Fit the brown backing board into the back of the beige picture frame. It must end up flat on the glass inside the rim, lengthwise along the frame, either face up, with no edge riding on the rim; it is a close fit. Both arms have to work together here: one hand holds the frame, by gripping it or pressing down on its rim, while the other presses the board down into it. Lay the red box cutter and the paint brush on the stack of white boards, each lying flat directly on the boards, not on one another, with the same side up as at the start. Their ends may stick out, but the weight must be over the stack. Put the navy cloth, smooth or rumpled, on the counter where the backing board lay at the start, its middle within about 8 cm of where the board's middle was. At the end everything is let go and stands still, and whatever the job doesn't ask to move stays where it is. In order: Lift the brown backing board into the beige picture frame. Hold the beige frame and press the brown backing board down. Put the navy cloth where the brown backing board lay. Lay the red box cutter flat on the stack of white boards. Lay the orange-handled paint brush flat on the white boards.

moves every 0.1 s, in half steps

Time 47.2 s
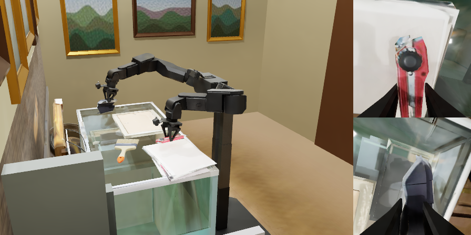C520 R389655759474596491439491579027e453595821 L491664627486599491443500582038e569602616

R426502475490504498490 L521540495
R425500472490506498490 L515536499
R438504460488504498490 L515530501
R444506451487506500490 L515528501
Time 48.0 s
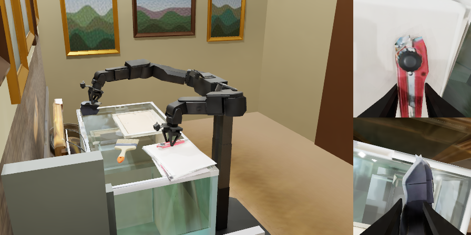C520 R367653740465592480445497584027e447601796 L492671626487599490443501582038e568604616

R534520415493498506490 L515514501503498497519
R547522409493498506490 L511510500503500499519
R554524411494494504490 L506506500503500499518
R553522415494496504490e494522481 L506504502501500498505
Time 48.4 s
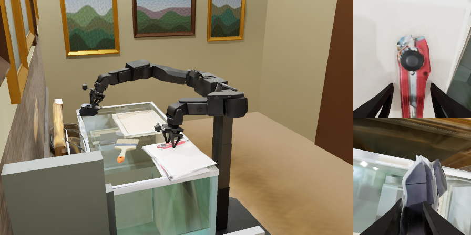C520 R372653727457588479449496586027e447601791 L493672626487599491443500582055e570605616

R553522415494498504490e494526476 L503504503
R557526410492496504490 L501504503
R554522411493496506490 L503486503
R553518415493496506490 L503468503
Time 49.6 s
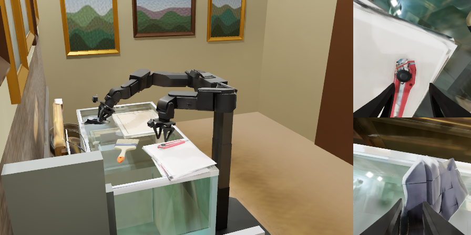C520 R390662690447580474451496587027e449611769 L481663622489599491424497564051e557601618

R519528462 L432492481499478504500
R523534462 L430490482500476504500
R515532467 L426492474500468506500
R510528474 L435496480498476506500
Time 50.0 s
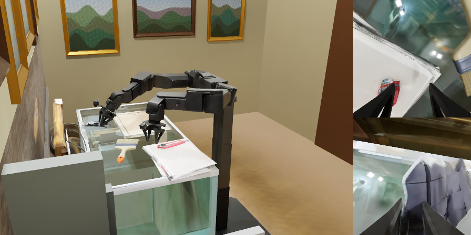C520 R393666682447580474451496587027e451613762 L469664619489599489414496550051e544603620

R513520483 L433494485500476504500
R504514500 L427494477502468507500
R499510504 L435494480500474506500e439520520
R501510503499502497528 L435496484502476505500
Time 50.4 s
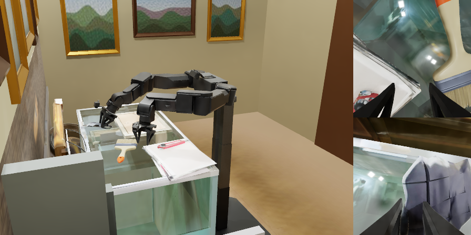C520 R394667680447581474450496587027e452614760 L459665617489599487407494537051e534606623

R500510504499502497528 L429496478502468505500
R502512501499500497523 L438494483500474504500
R502510501499500497505 L435494486502474505500
R501508503 L430496476502466505500
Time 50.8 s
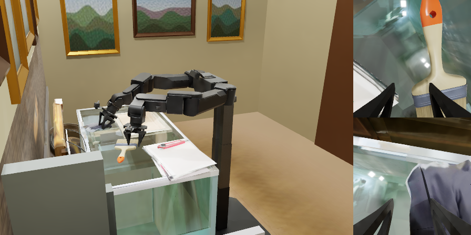C520 R394668680448581473451497587053e452615760 L447666613489598487402491518051e521608629

L443496481500474504500
R504476501 L453496489500478504500
R510450502 L455492483500478504500
R511426511 L468494484499482502500
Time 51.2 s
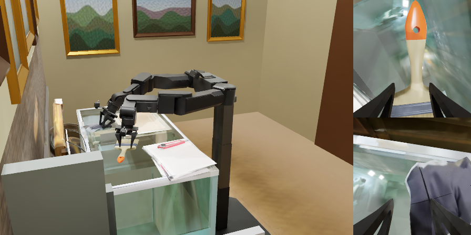C520 R395668681449582475452497588053e452614760 L439667611489598486401490505051e510610637

R512404513e496454535 L485492494497492501500
R511408517e495458537 L499492491
R517432528 L498492493
R519442535 L497492497
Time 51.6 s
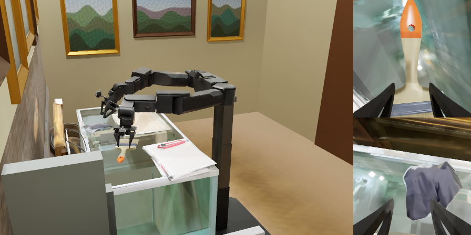C520 R397652686448581475452497588053e451607767 L437667611489598486401489503051e508610639

R518448537 L498492495
R515456529 L498492493
R517468517 L500492496
R514472514 L498494499
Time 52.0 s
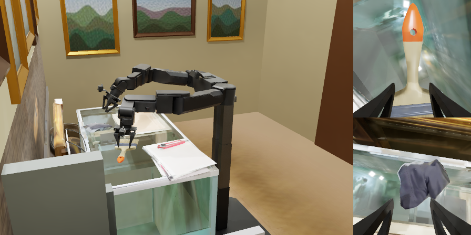C520 R399647691448581474452497588053e450603774 L437667610489598485401489502051e508610639

R511472515 L497494501
R507472515 L497494501
R508472514 L497496501
R508474512
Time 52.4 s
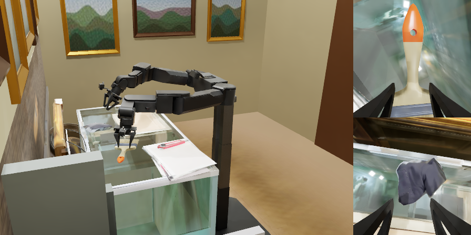C520 R400644694448581474452497588053e450601776 L437667610489598485401489502051e508610639

R508474512
R508474514
R507478511
R504482506
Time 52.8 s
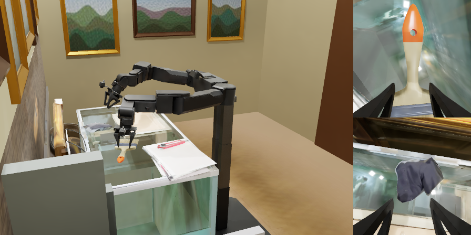C520 R401643696447581474452497588053e449600778 L437667610489598485401489502051e508610639

R505486504
R503486503
R503486503
R503486503
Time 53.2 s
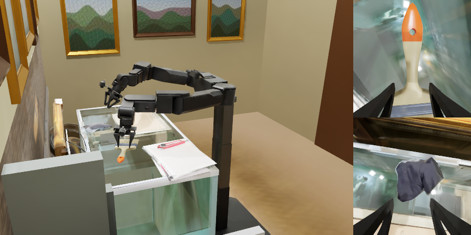C520 R401642696448581474452497587053e450599779 L437667610489598485401489502051e508610639

R501488503
R502494501
hold
hold
L497512503
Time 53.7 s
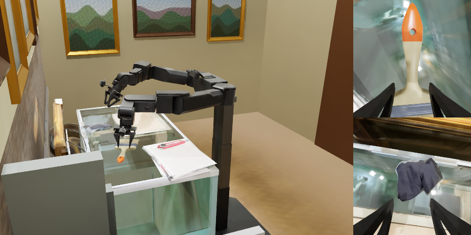C520 R401641696447581474451497587053e450599779 L437667610489598485401489502051e507610639

L494524504
L492534510
L495544509
L497536507
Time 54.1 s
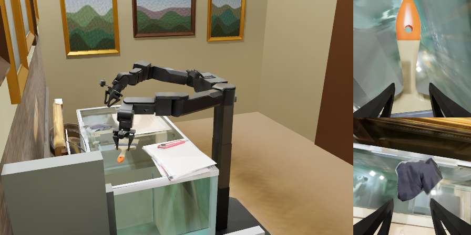C520 R401641696447581474451497587053e450599779 L435671611489598484401489502051e506613639

L500526504
L501522503
L503526503
L503520503
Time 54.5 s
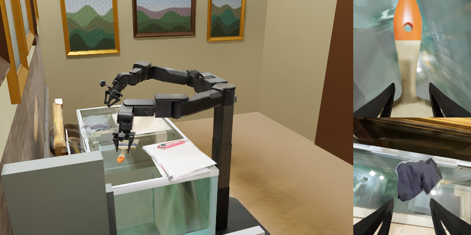C520 R401641696447581474451497587053e450599779 L435674611488598484401489502051e506615639

L503514503
L504514501503500499460
L504514501503500499460
L504514501503500499464
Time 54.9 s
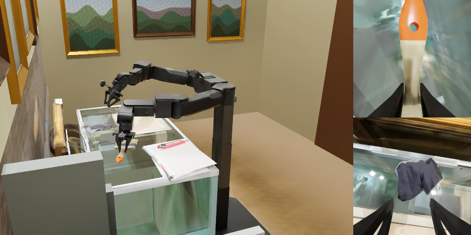C520 R401641696447581474451497587053e450599779 L435674611488598484401488502024e506616639

L504512500501500498477
L504512500501500498477
L504512500503500499477
L504498500
L504484500
L505456498
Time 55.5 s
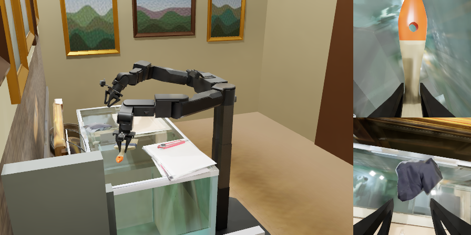C520 R401641696447581474451497587053e450599779 L435674612489598486401489502024e506614640

L502432494
L496412492
L492402493494498504490
L491432495494500504490
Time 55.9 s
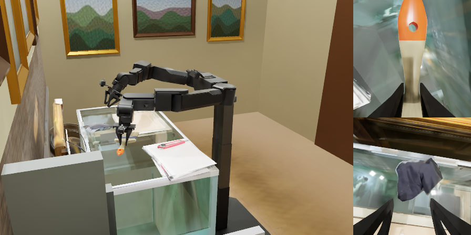C520 R401641696447581474451497587053e450599779 L436663612490599487400490502024e506608642

L493462495495500502490
L499482497
L497480497
L496480499
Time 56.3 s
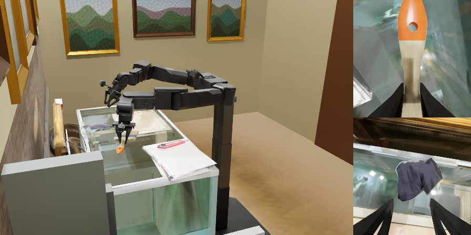C520 R401641696447581474451497587053e450599779 L436662611491599487400491502024e505606642

L496480499
L496480500
L496484500
L498492499
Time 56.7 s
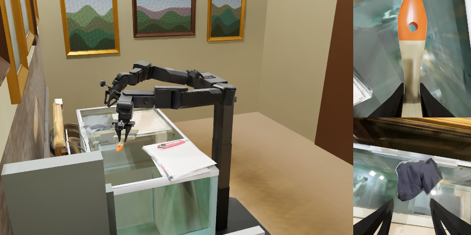C520 R401641696447581474451497587053e450599779 L435660611489598486401490502024e506605642

hold
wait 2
L522498487500504500490
L546498475499508502490
L567500465502512501490
